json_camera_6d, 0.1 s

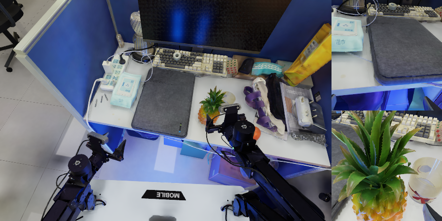R 225 16 747, -19 -60 78, 98 -17 11, 88. L -213 117 737, 42 -64 64, 91 28 -32, 88. Camera 814, 1 -49 -87
{"right": {"position": [0.225, 0.016, 0.747], "rotation": [-0.068, -0.782, -0.619, 0.979, -0.172, 0.109], "gripper": 0.088}, "left": {"position": [-0.213, 0.117, 0.737], "rotation": [-0.026, -0.715, -0.698, 0.905, 0.280, -0.320], "gripper": 0.088}}

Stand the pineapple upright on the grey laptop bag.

{"right": {"position": [0.218, -0.011, 0.761], "rotation": [-0.061, -0.766, -0.640, 0.979, -0.171, 0.111], "gripper": 0.088}, "left": {"position": [-0.213, 0.117, 0.737], "rotation": [-0.026, -0.715, -0.698, 0.905, 0.280, -0.320], "gripper": 0.088}}
